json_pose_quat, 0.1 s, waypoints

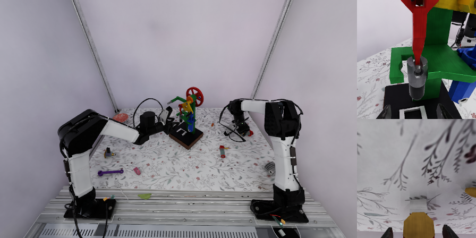R 438 -399 41, 7 -40 -91, 98 17 0, 50. L 405 40 168, 61 -77 -19, -78 -62 1, 47. Camera -176 4 666, 77 2 -64, 1 -100 -2
{"right": {"position": [0.438, -0.399, 0.041], "rotation": [0.159, 0.629, 0.749, -0.132], "gripper": 0.050}, "left": {"position": [0.405, 0.040, 0.168], "rotation": [0.279, 0.695, -0.333, 0.573], "gripper": 0.047}}

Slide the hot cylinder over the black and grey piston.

{"right": {"position": [0.437, -0.401, 0.038], "rotation": [0.162, 0.625, 0.752, -0.131], "gripper": 0.051}, "left": {"rotation": [0.279, 0.694, -0.332, 0.575], "gripper": 0.048}}
